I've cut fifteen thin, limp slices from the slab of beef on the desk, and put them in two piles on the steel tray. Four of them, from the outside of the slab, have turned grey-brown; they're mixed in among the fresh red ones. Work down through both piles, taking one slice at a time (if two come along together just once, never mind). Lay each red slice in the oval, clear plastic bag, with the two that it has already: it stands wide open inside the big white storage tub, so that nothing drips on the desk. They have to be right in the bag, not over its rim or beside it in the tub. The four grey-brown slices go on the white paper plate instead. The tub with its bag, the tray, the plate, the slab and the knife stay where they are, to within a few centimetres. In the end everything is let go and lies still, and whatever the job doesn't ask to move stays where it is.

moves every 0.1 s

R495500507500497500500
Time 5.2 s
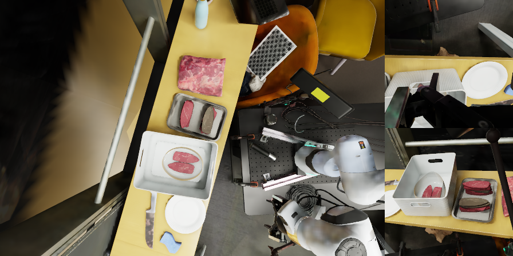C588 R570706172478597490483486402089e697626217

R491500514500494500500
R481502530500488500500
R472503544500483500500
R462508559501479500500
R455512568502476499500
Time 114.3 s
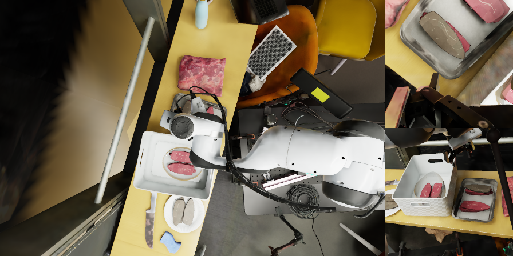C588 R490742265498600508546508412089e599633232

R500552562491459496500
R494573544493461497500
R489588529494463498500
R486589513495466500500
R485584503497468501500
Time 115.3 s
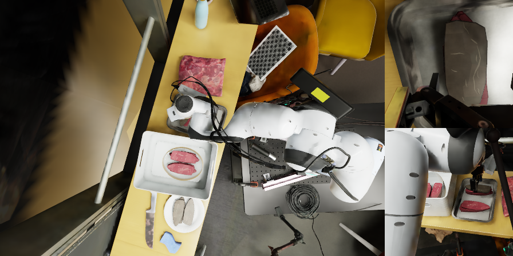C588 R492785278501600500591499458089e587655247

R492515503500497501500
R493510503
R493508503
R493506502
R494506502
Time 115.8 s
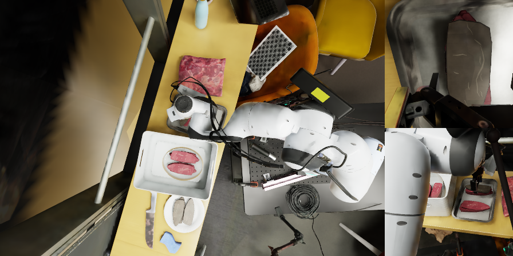C588 R491787278501600500591499459089e586656248

R494506502
R495506502
R495506502
R496505502
R497503501
hold
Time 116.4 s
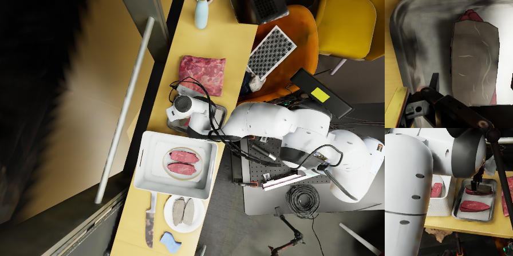C588 R490789279500600500592500460089e585658248

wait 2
R501498499
R502499499
R502499499
R502499499
R502499499
R502499500
R502499500
R502499500500500500460
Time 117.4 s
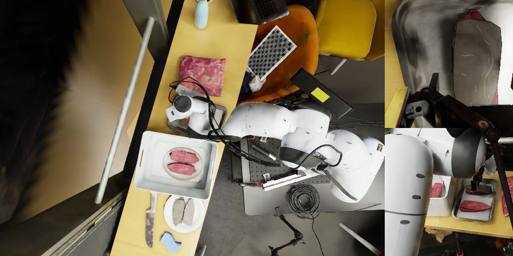C588 R489789279500600500592500461088e585658248

R501499500500500500460
R501499500500500500460
R501499500500500500461
R501499500500500500471
R501499500500500500479
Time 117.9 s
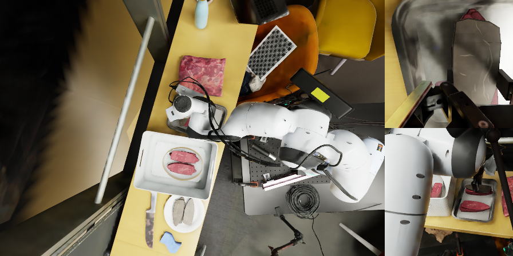C588 R489789279500600500592500461056e585658248

R501499500500500500479
R501499500500500500479
R501492500
R501485500
R501468500
R502453499499499500490
R505432497499498499490
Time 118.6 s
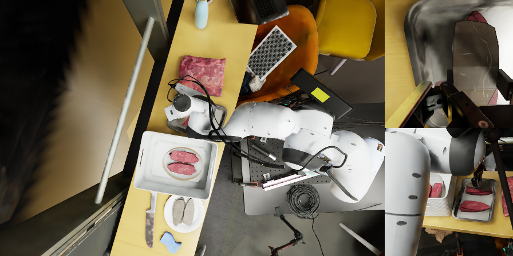C588 R488781280499600502592502461056e587655247

R507416495498497498490
R508406490498497498490
R508403487497497499490
R509416479497496499490
R509430473497496499490
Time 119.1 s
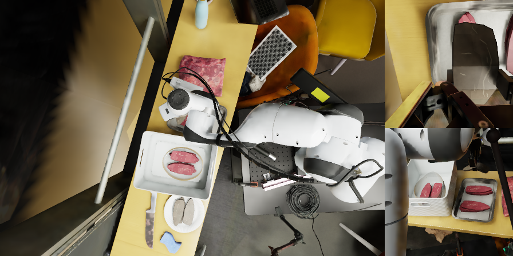C588 R487751279499600502593502465056e594641243

R509457470497497499490
R507478469497498499490
R507493477498499499490
R506500485
R504501492
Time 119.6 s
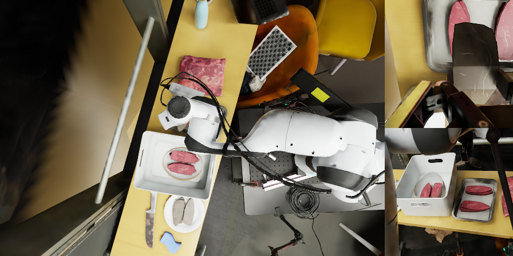C588 R489741270499600501595501469056e599635239

R502499496
R501498497
R501497497
R501497498
R501498498
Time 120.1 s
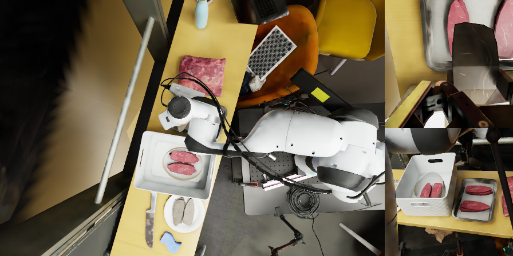C588 R489740269499600501595501468056e599635239

hold
hold
hold
hold
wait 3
R500499492
